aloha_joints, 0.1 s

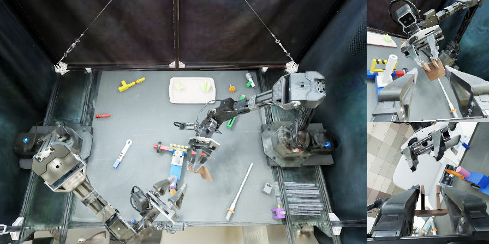R joints -12 15 37 101 74 -86, -132 -53 172, -87 48 -11, 34 43 -83, 32. L joints -47 39 -5 87 96 -155, -182 -5 187, 77 -64 3, -57 -65 50, 49. Camera -319 -5 974, 41 -2 -91, -2 -100 2
[-0.813, 0.688, -0.085, 1.516, 1.679, -2.699, 0.81, -0.208, 0.262, 0.638, 1.763, 1.300, -1.500, 0.52]

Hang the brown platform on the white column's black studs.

[-0.813, 0.688, -0.085, 1.516, 1.679, -2.699, 0.81, -0.180, 0.282, 0.718, 1.969, 1.350, -1.743, 0.00]
